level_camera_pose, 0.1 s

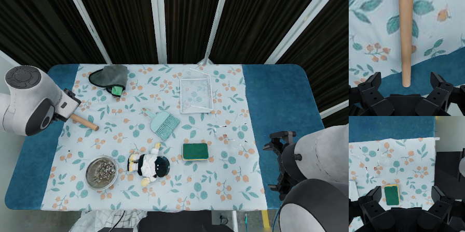R 246 439 37, 0 100 1, -6 1 -100, 85. L -469 646 288, -31 94 15, -45 -1 -90, 85. Camera 746, 0 93 37, 100 0 0
R562610259500600501494501400085 L383662322469594515455499410085

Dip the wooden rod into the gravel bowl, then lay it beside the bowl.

L383669322469594515456499410077
